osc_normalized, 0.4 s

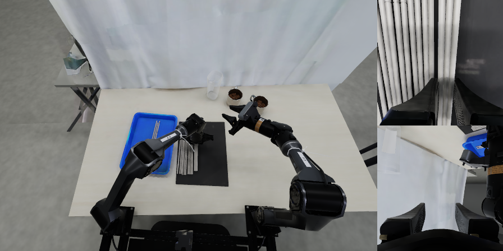R 388 -169 256, 64 68 -35, -75 66 -8, 44. L 346 -36 29, 2 -1 -100, -3 -100 1, 17. Camera -39 -18 928, 48 2 -88, 0 -100 -2

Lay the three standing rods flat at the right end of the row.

[0.000, 0.000, 0.000, 0.000, 0.000, 0.000, 0.12, -0.001, 0.003, -0.001, -0.002, 0.000, -0.003, 0.78]
